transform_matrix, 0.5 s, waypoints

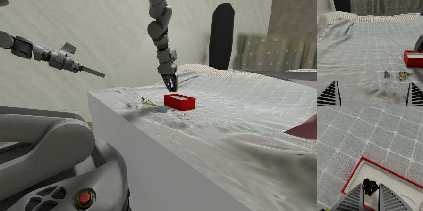R 684 36 94, 41 15 -90, 40 -92 3, 27. L 337 273 180, 92 2 -38, 1 -100 -4, 119. Camera 119 -655 221, 54 81 -24, 83 -56 0
right matrix: 0.821 0.397 0.409 0.684 0.370 -0.917 0.149 0.036 0.435 0.029 -0.900 0.094; gripper: 0.027
left matrix: 0.380 0.010 0.925 0.337 -0.029 -0.999 0.023 0.273 0.924 -0.035 -0.380 0.180; gripper: 0.119

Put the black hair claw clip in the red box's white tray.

right matrix: 0.797 0.423 0.431 0.693 0.388 -0.906 0.170 0.043 0.462 0.032 -0.886 0.059; gripper: 0.042
